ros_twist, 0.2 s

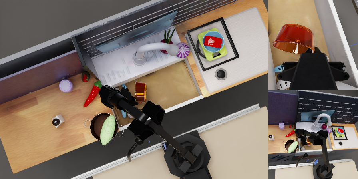R 246 102 -35, -42 -52 -75, -91 25 33, 6. Camera 189 117 1278, 8 -2 -100, -37 -93 -1

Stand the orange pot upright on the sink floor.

twist: {linear: {x: -0.009, y: -0.014, z: 0.033}, angular: {x: -0.02, y: 0.03, z: -0.01}}
gripper: {position: 0.000}
